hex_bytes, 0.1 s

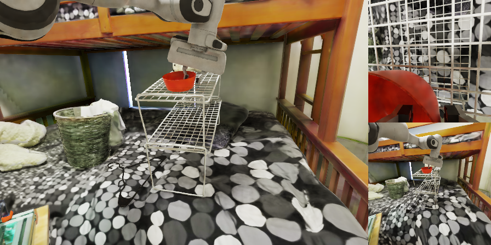R 27 56 709, -26 96 8, 93 27 -24, 31. Camera 491, -1 30 95, 100 4 0

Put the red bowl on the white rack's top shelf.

8008008008008008009A2
